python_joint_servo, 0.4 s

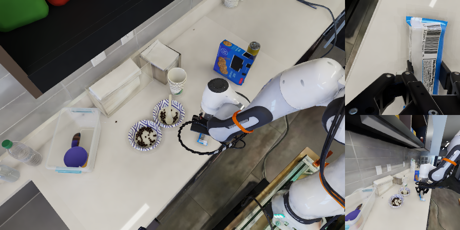R joints -34 14 37 -144 -11 153 68, 456 42 22, -3 5 -100, 84 54 0, 37. Camera 210 430 1043, 35 -28 -89, -64 -77 -1
arm.servo_j([-0.600, 0.236, 0.637, -2.508, -0.193, 2.669, 1.192])
arm.gripper.move(0.037)

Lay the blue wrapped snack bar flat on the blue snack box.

arm.servo_j([-0.694, 0.019, 0.697, -2.447, 0.035, 2.435, 0.809])
arm.gripper.move(0.000)
